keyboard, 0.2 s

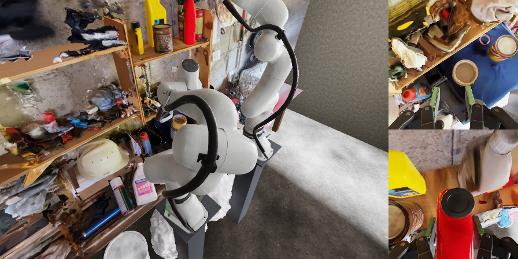R -40 217 1193, -24 88 41, 85 -2 53, 56. L -96 602 949, -24 79 56, 96 13 23, 38. Camera 976, 0 66 75, 100 0 0

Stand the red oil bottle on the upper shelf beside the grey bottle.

R> a14 f7 w16 x21 L> d13 f47 w20 i2 q1 j1 x1
